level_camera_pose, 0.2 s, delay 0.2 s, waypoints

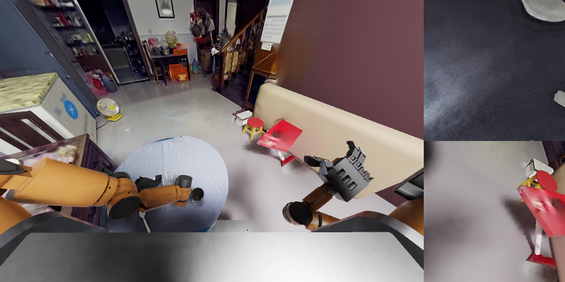R 541 485 355, -2 61 79, -100 -2 0, 150, tips -94 -46 167, -184 -207 115, -160 -231 111, -37 -90 43, -19 -109 35. L -431 798 316, -12 99 -1, -94 -12 -32, 42, tips -96 76 148, -98 118 151, -74 136 149, -37 91 43, -18 109 35. Base. Camera 844, 0 71 71, 100 0 0
R635621339498561579400498500150t500500500i500500500m500500500r500500500l500500500 L392699329488599499406488468042t500500500i500500500m500500500r500500500l500500500 B500500500

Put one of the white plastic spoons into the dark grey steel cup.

R635621339499561579400498500150 L392701329488599500406489467042i500499500m500500499l500500499
